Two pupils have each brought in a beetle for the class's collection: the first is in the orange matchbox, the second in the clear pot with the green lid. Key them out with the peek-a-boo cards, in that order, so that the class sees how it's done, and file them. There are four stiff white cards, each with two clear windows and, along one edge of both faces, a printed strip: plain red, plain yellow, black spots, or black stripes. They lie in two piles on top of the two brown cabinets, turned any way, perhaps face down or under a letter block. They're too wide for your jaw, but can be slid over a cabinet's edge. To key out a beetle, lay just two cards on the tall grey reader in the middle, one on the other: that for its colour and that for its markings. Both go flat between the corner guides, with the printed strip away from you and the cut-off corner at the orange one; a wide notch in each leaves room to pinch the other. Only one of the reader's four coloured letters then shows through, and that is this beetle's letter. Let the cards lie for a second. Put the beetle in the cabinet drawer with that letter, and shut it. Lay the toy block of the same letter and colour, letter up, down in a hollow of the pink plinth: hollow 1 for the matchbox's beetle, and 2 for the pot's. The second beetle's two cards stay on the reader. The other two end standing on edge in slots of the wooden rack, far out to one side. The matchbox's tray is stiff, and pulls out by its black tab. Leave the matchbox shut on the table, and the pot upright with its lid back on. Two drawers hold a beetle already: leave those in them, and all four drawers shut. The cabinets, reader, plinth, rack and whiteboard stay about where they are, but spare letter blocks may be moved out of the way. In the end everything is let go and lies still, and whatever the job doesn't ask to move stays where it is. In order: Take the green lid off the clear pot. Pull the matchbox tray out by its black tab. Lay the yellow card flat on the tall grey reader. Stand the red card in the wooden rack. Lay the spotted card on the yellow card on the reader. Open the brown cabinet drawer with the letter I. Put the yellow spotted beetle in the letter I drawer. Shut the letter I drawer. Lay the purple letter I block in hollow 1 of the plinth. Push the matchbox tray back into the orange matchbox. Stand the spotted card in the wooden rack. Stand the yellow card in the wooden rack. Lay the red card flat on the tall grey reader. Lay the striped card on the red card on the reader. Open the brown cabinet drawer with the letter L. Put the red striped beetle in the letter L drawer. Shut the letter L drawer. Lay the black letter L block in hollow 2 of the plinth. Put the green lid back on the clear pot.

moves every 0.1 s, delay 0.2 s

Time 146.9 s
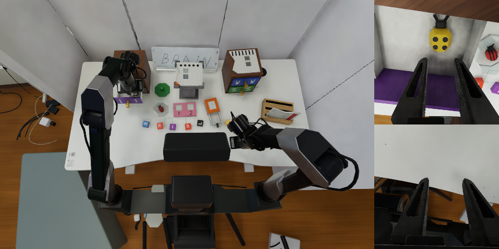C572 R558721302498598519600501508042 L441713360494599511599505511034

L498474482515503499500
L491481485519504498500
L485489483519505499500
L484492485520504499500
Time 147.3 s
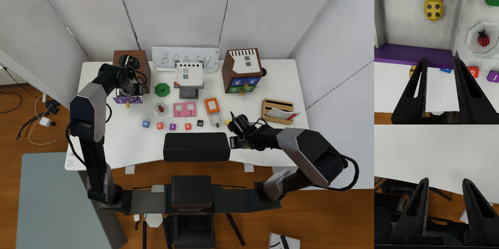C572 R558721302498598519600501508042 L443705353495597524600503508034

L483498486519503499500
L484502488519503499500
L488513491513501499500
L491523492507500500500
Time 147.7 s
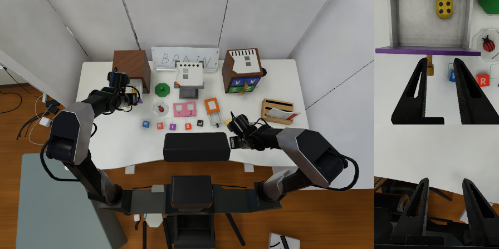C572 R558721302498598519600501508042 L437705349499587549600500501034

L496518510
L498510526
L500502539
L500502538
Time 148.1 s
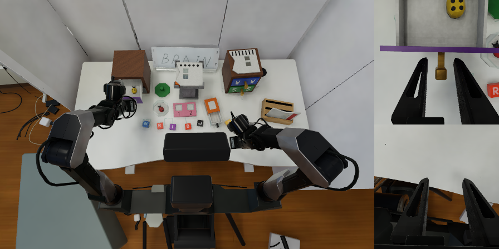C572 R558721302498598519600501508042 L434710352499582558600500501034

L500503525
L500503521
L500502521
L499501523
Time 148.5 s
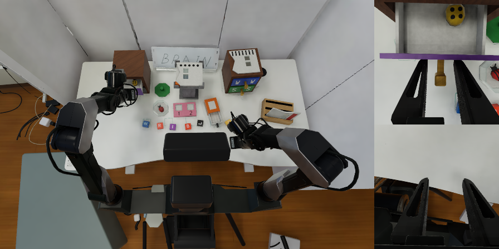C572 R558721302498598519600501508042 L434710362499582557600501501034

L499501519
L499501515
L500501512
L500501510
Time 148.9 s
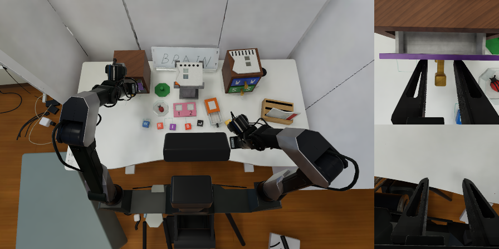C572 R558721302498598519600501508042 L434710368499582558600500501034

L500501509
L499501509
L499501509
L499501508
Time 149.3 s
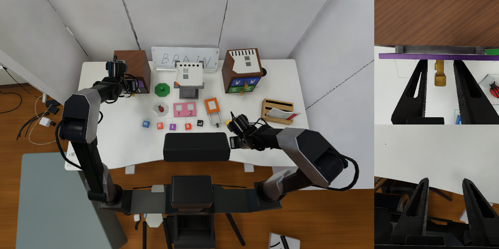C572 R558721302498598519600501508042 L434710372499582558600500501034

L500501505
L500500503
L500499503
L500498503
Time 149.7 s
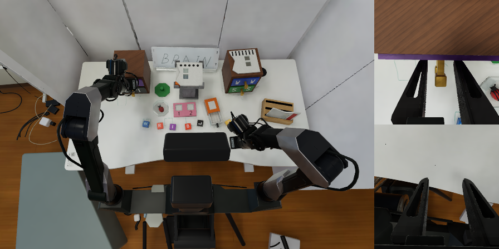C572 R558721302498598519600501508042 L434711373499582557600501501034

L500498503
L500498503
L500498503
L500498503
L500493491501500500517
L501487480501500500517
L510488469501499499509
L518491466
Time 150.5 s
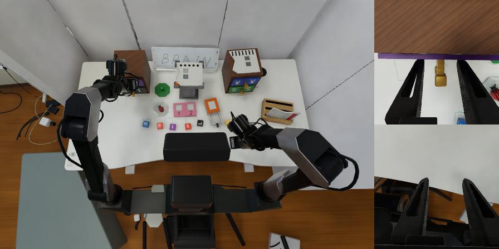C572 R558721302498598519600501508042 L434710371499582557600500501049

L523495465501500499500
L526503470501501498500
L529510473
L530515473498502498500
